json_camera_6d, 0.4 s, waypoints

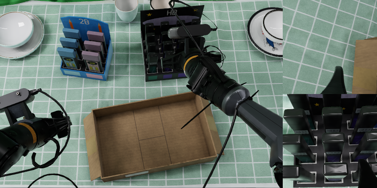R 118 -106 832, -5 -33 94, 100 -9 2, 22. L -204 73 705, 11 -6 99, 94 -33 -12, 64. Camera 851, -1 -39 -92
{"right": {"position": [0.118, -0.106, 0.832], "rotation": [-0.079, -0.940, -0.333, 0.995, -0.092, 0.025], "gripper": 0.022}, "left": {"position": [-0.204, 0.073, 0.705], "rotation": [-0.335, -0.942, -0.016, 0.936, -0.330, -0.120], "gripper": 0.064}}

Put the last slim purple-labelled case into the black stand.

{"right": {"position": [0.119, -0.104, 0.834], "rotation": [-0.084, -0.942, -0.324, 0.995, -0.097, 0.024], "gripper": 0.000}, "left": {"position": [-0.204, 0.073, 0.705], "rotation": [-0.335, -0.942, -0.016, 0.936, -0.330, -0.121], "gripper": 0.065}}
